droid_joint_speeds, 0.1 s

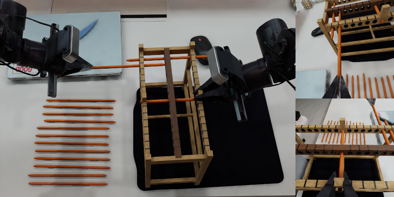R joints 2 108 95 -72 -59 -85, 359 -133 201, -2 86 -51, 100 2 -1, 12. L joints -6 120 111 -60 56 80, 452 113 191, 9 -84 -54, -99 0 -17, 5. Camera 0 2 830, 49 -3 -87, -6 -100 1

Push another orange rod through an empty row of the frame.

[-0.01, 0.00, 0.00, 0.00, 0.00, 0.00, 1.00, -0.20, -0.03, -0.06, 0.29, -0.09, -0.33, 1.00]
